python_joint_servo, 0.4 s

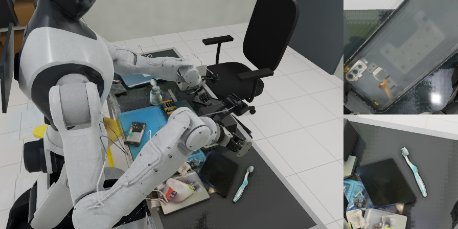R joints -86 -37 110 -125 -29 4 66, 458 -348 283, 79 22 -58, 25 -97 -2, 120. L joints 37 -85 -56 -44 61 20 -54, 619 181 4, 48 4 -88, 3 -100 -3, 120. Camera 64 -855 909, 25 71 -66, 95 -33 0
right.servo_j([-1.503, -0.650, 1.911, -2.175, -0.512, 0.072, 1.153])
right.gripper.move(0.120)
left.servo_j([0.647, -1.492, -0.984, -0.774, 1.066, 0.354, -0.935])
left.gripper.move(0.120)

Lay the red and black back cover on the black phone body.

left.servo_j([0.620, -1.342, -0.936, -0.839, 0.974, -0.152, -1.081])
left.gripper.move(0.104)
